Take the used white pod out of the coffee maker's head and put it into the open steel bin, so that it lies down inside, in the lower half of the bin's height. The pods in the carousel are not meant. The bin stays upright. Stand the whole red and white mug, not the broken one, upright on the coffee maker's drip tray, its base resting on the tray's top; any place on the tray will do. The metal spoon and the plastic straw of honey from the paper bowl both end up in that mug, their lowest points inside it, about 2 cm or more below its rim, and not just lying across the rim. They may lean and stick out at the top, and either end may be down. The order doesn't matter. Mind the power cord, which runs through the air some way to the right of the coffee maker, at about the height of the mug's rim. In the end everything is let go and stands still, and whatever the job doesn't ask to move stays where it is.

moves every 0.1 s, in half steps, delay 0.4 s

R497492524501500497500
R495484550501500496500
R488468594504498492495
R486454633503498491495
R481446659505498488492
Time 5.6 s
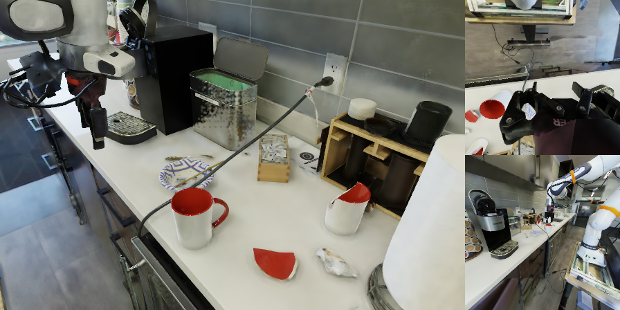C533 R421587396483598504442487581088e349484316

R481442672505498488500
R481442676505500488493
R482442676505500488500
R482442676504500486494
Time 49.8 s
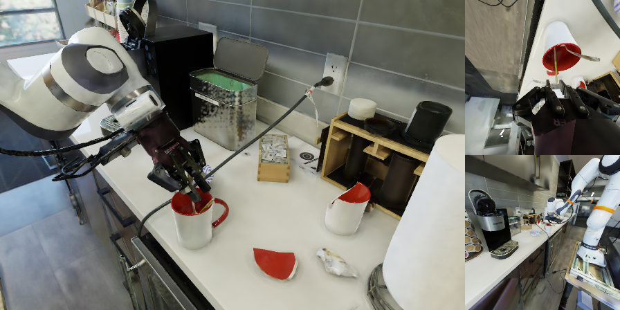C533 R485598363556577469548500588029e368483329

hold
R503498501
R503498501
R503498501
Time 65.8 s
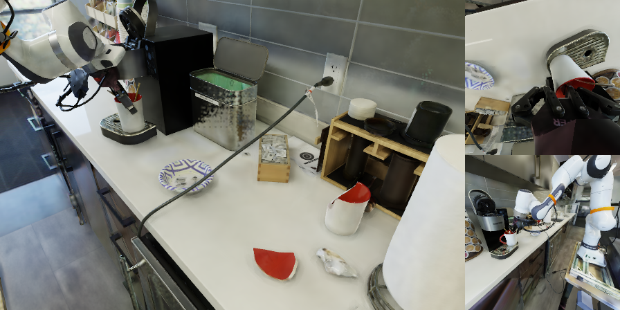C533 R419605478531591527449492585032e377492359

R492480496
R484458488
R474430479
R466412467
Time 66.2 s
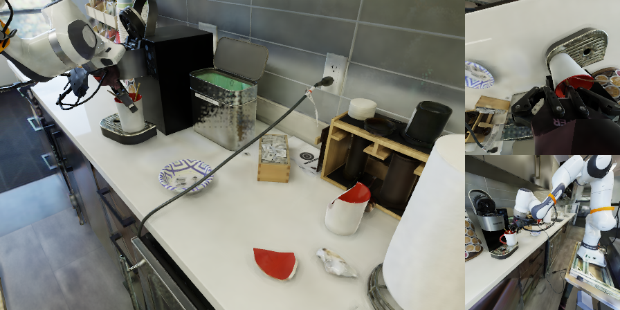C533 R419604478531591527449492585032e376492358

R457404442
R452404423
R453426406494498500500
R454448395494498500500
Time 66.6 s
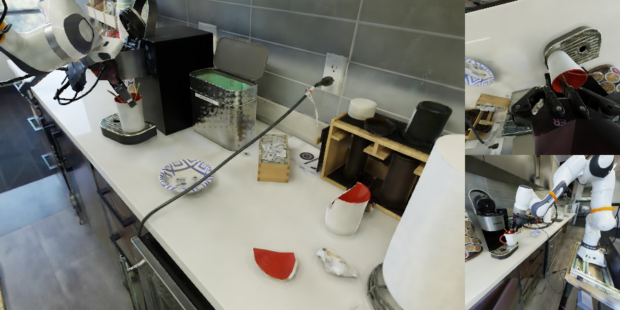C533 R418598479531590529449490585032e374490356

R466476414
R476494438
R483506461
R488512476
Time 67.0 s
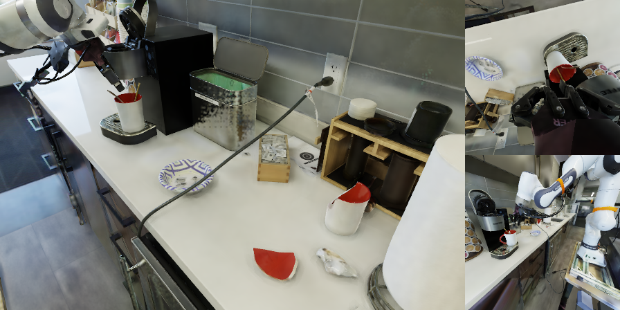C533 R413583472532590529449490585032e367485345

R489512485
R489510487
R493506490
R493502492
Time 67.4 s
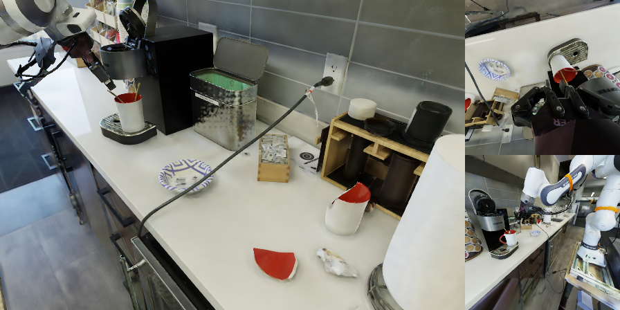C533 R410580465532590529449491585032e362483338

R496498495
R497498497
hold
hold
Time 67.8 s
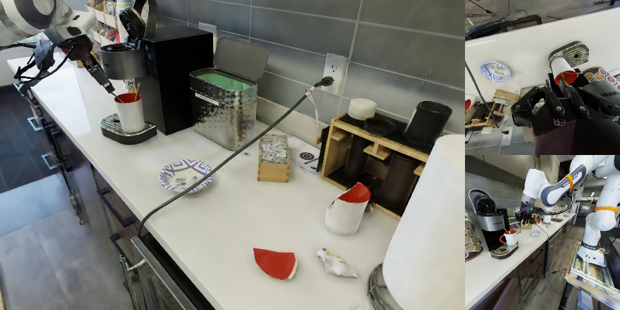C533 R410582464531591528448492585032e362483337

hold
hold
hold
hold
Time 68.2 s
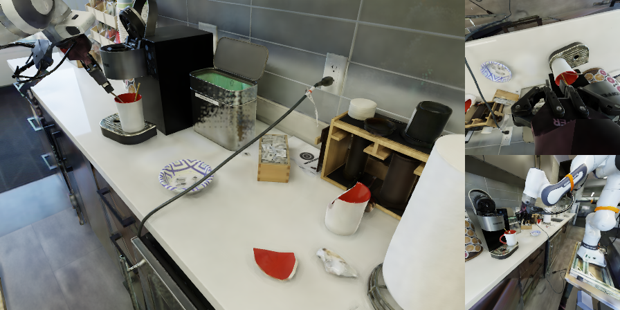C533 R409581463531591527448492585032e362483337

hold
hold
hold
hold
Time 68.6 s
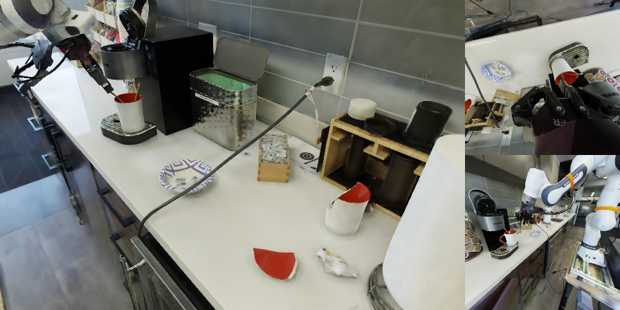C533 R409581463531591527448492585032e362483337

hold
hold
hold
hold
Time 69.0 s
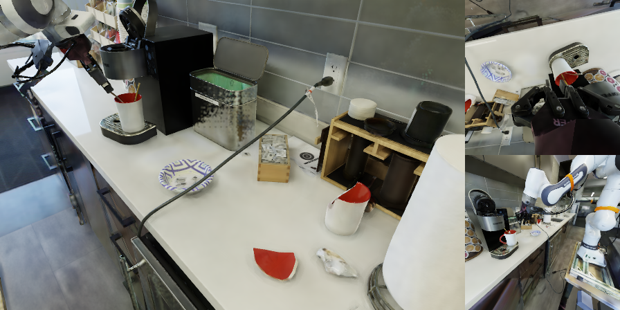C533 R409581463531591527448492585032e362483337

hold
hold
hold
hold
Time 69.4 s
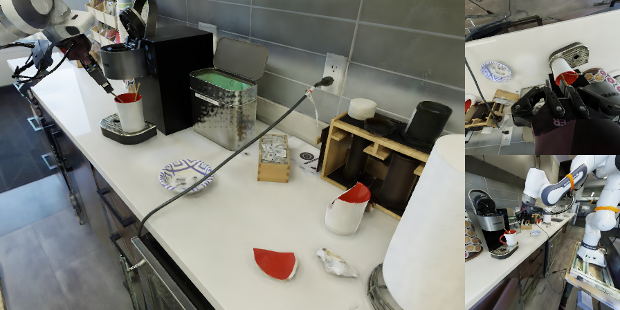C533 R409581463531591527448492585032e362483337

done
